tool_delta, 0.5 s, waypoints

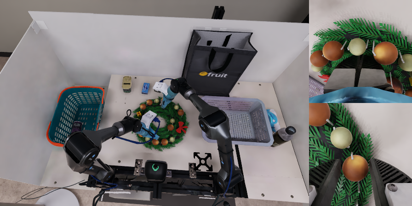R 65 933 565, -25 95 18, 42 -6 91, 42. L -10 942 360, 36 92 18, -78 19 59, 0. Camera 974, 1 86 51, 100 -1 0

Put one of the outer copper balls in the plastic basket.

R511503456499500501480 L528503509499511500500
